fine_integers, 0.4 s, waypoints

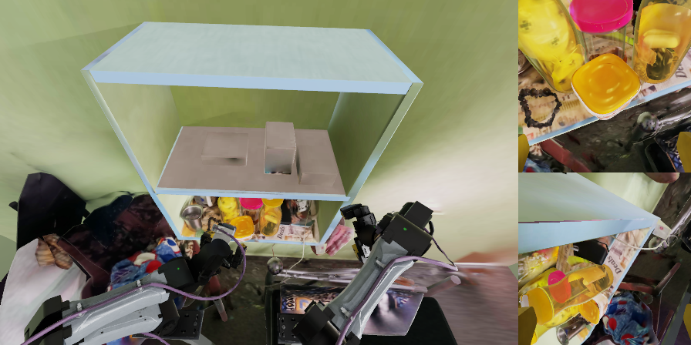R 214 -323 293, 59 16 -79, -71 -36 -60, 93. L 224 54 163, 79 -26 -55, -34 -94 -4, 93. Camera -105 -44 886, 67 0 -74, 3 -100 3
21364,-32281,29258,-21760,14049,-5980,9300,22382,5385,16311,26133,-4887,14188,9300

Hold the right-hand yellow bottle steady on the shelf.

19944,-29362,28726,-20098,15965,-4140,9300,24515,-374,16363,24417,-3933,16437,9300
